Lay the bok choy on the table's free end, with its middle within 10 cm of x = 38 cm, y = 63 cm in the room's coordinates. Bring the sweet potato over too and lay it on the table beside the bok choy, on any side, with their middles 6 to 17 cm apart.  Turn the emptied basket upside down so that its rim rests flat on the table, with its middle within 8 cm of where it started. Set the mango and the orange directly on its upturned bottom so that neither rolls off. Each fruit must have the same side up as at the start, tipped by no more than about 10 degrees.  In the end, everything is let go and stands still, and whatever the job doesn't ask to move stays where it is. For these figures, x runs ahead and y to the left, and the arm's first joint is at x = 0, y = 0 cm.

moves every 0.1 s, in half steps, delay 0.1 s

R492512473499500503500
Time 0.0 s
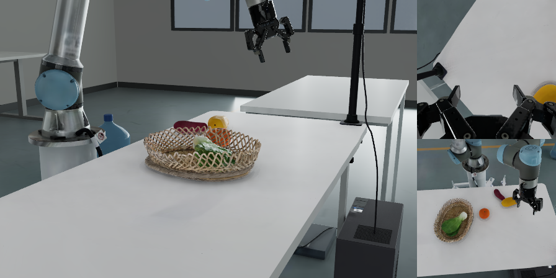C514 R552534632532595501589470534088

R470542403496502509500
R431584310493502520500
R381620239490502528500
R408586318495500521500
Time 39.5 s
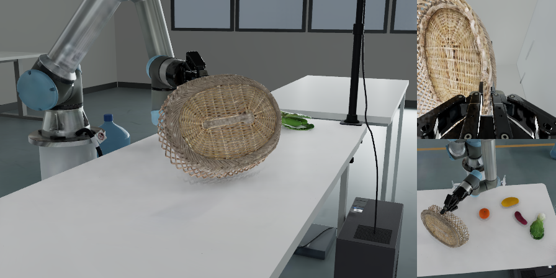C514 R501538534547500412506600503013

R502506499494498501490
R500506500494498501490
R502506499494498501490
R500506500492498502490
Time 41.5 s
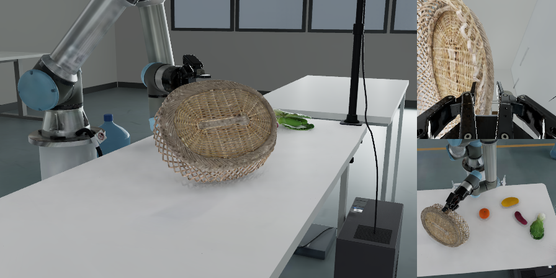C514 R499540537550497413502600497043

R489500517510500506538
R490502519510500506525
R488504520513500507513
R490502519510500506500
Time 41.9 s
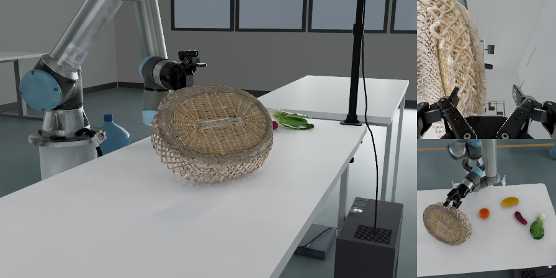C514 R497541540550504413498600503087

R492508514509500504500
R492516514509500504500
R492514514507500505500
R493516513506500503500
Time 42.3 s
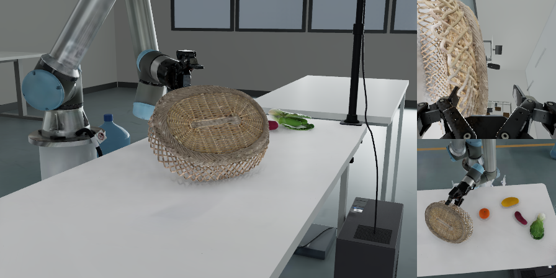C514 R495543543550512414494599510088

R495520512506500503500
R494518510506500503500
R495518507506500503500
R493522508507500505500
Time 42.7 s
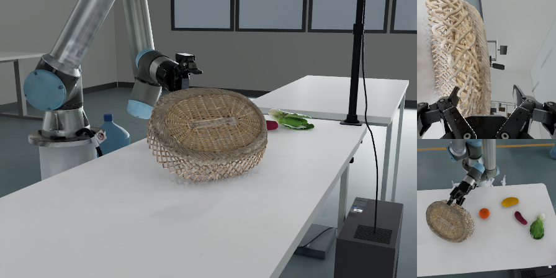C514 R494546545550516415492599514088

R496518509506500503500
R496518509506500503500
R494520510506500503500
R495518507505500504500
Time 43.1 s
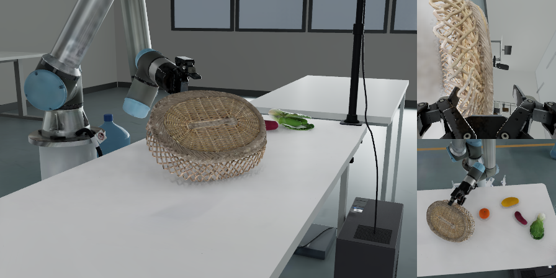C514 R493550547549521415490598518088

R496518509505500504500
R496522509506500503500
R495520507506500503500
R497520506506500503500
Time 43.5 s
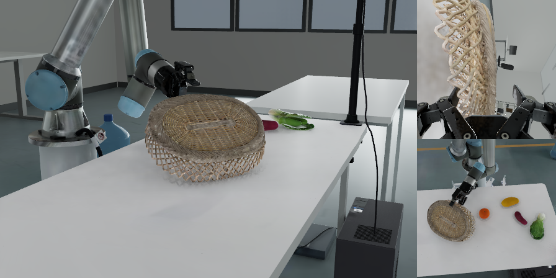C514 R492554548548525416487597522088

R497522506506500503500
R497520506505500502500
R497520506506500503500
R496526509507500505500
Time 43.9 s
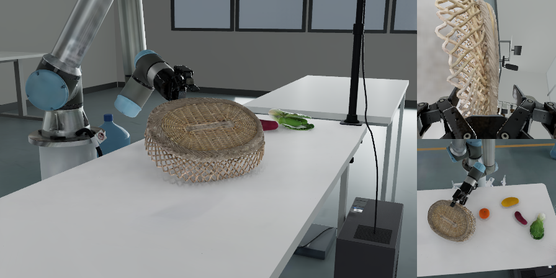C514 R491557550548529417486596525088

R497522506506500503500
R497520506504500503500
R497524506506500503500
R497522506505500504500
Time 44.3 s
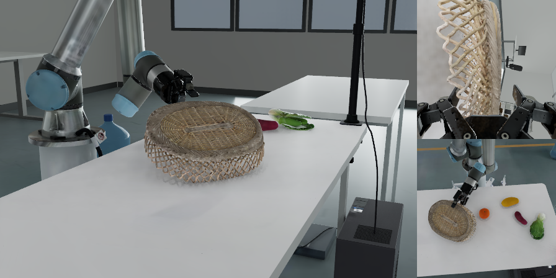C514 R491561551547533418483594528088

R497522506506500503500
R497524506506500503500
R497522506506500503500
R497520506505498504500
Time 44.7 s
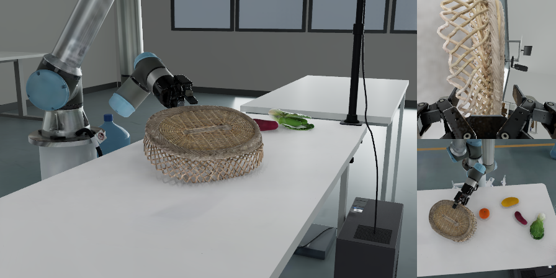C514 R490565552547537420481593532088

R495524507506500506500
R495522507506500503500
R496522509506500503500
R496522509506500503500
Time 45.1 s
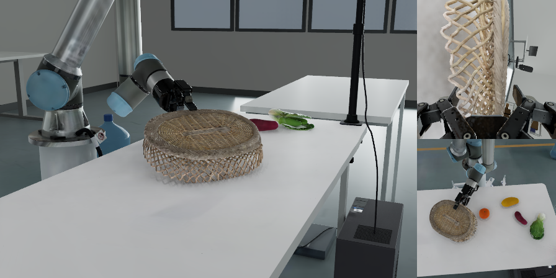C514 R489569553546541421479591536088

R497520506505500504500
R497522506506500503500
R495524507506500503500
R496522505506500503500
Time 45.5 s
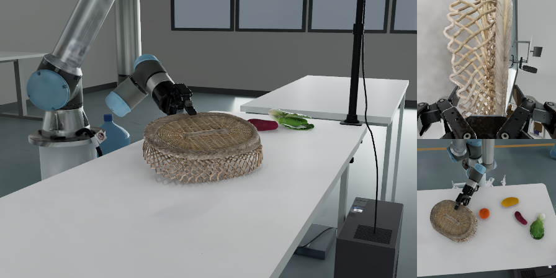C514 R489573555545545423477589539088

R496522505505500504500
R497526506505500504500
R497522506
R496520509
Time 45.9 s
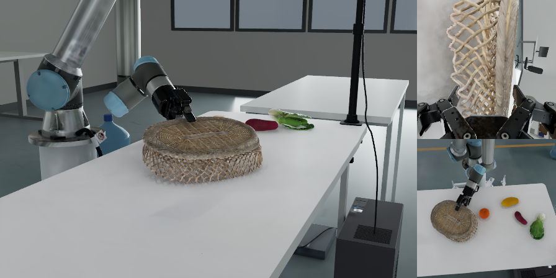C514 R488577556544549424475587542088

R493522513
R486520521
R484512525
R489502517
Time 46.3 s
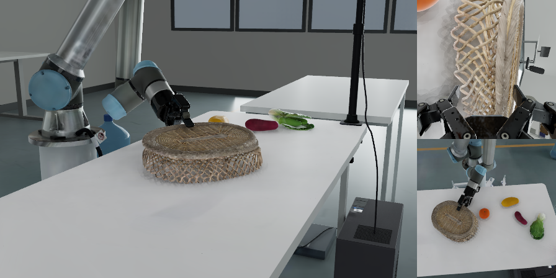C514 R486580559544549425475587542088

R491500516
R488498520
R490498519
R490498519
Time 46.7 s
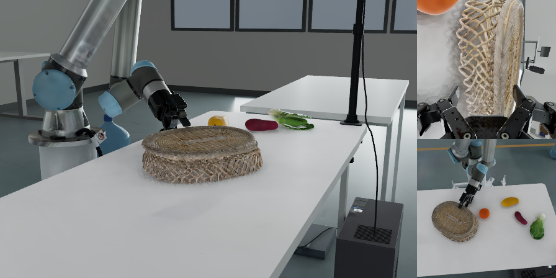C514 R484580562544549425475587542088

R488500520
R489500517
R491494516
R491488516
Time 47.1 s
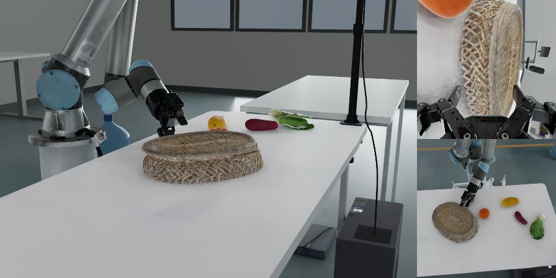C514 R482580565544549425475587542088

R491450516505498502500
R496418509510498506500
R500390500523500513500
R504388495530500518500
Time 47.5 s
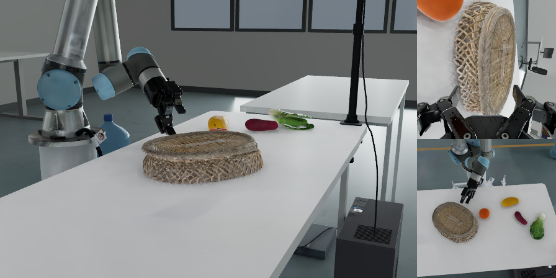C514 R481571568543554427472584546088

R505400493532502517500
R503418494528500514500
R503460496514500508500
R501480497506500503500
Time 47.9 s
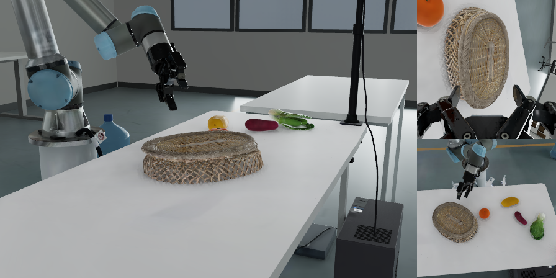C514 R481555567536570438464572560088

hold
hold
hold
hold
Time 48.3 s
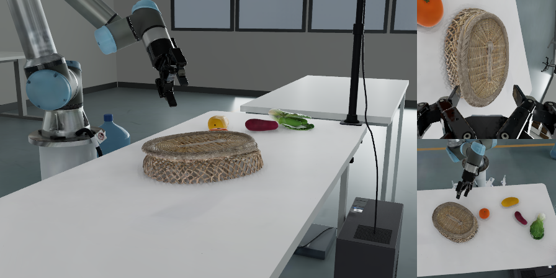C514 R481553567535571439464570561088

R512506514502494504500
R544526556511480517500
R585554618521460534500
R611576679531442549500
R609586725538430557500
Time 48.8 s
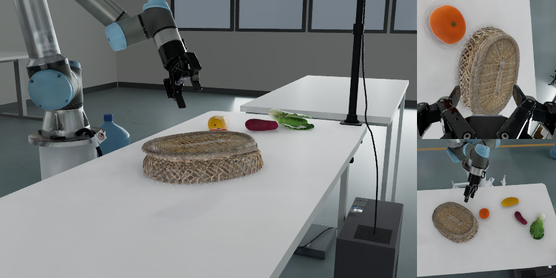C514 R491559580534580451446559559088

R589586752542426561500
R562578757541428559500
R536564738539438554500
R515544692532452542500
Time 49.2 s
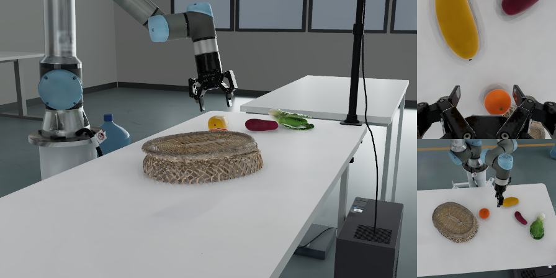C514 R506574624515598486409519536088

R504526625521470527500
R500512555508486511500
R499504514
hold
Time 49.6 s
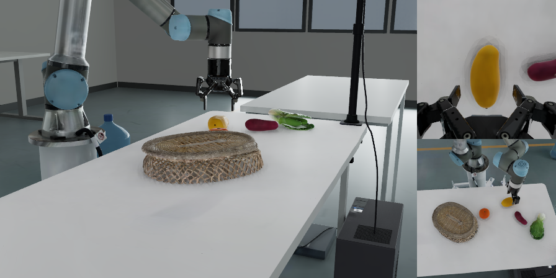C514 R507578645500600500402500520088

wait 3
R500510500
R500518500
R500524500
R500522500503498501500
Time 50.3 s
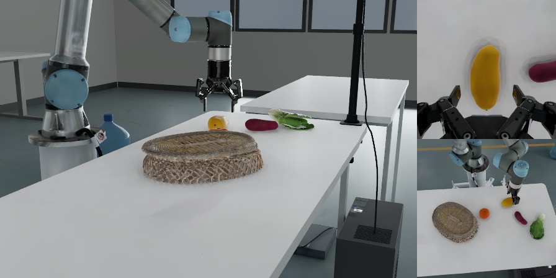C514 R507580645500600499402500520088

R500520500
R500518500
R499516498
R500514500
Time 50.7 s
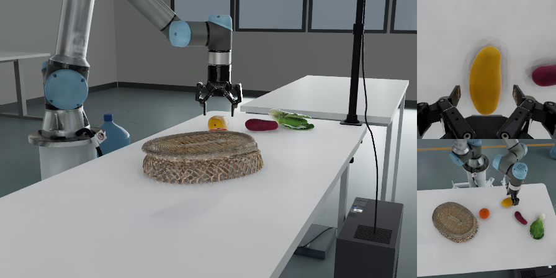C514 R507583645500600501402500519088

R500512500
R500512500
R500512500
R500512500
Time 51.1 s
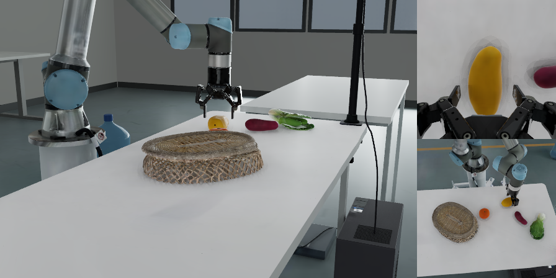C514 R507585645500600501402500519088

R500510500
R500510500
R500508500
R500508500
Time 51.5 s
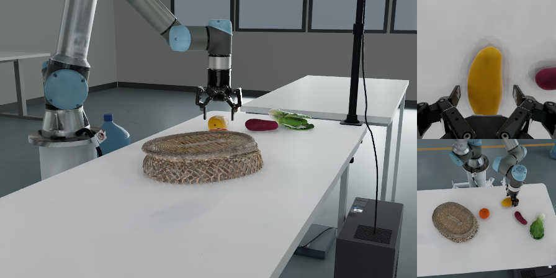C514 R507586645500600501402500519088

R500508500
R500508500
R500508500
R500508500
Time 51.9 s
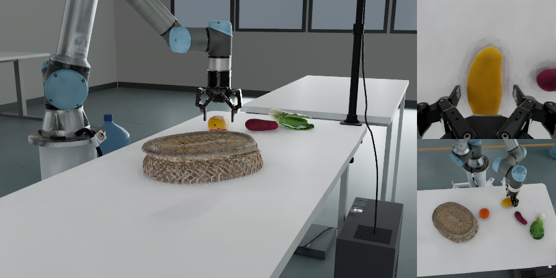C514 R507587645500600501402500519088

R500508500
R500508500
R500508500
R500508500
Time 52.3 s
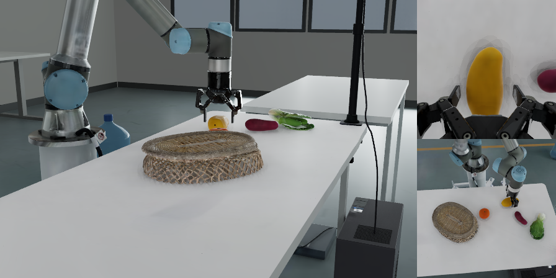C514 R507588645500600501402500519088

R500506500
R500504500
hold
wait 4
R500500500500500500460
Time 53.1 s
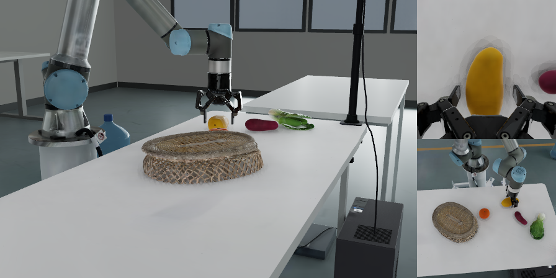C514 R507589645500600501402500519088

R500500500500500500460
R499500498500500500460
R499500498500500500460
R500500500500500500460
